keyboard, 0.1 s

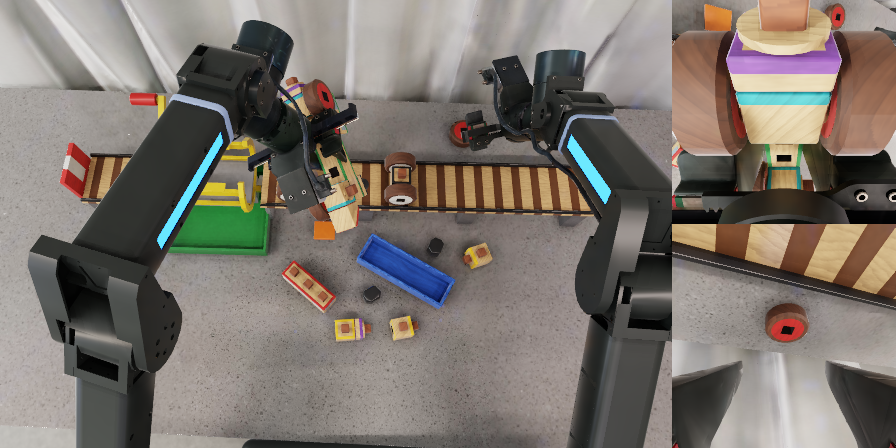R 256 752 441, -22 86 46, -95 -9 -29, 65. L -12 630 317, 54 84 2, 83 -54 12, 31. Camera 845, -1 94 33, 100 1 0

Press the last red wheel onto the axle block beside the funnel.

R> d2 f4 w4 l1 L> a2 w1 x31
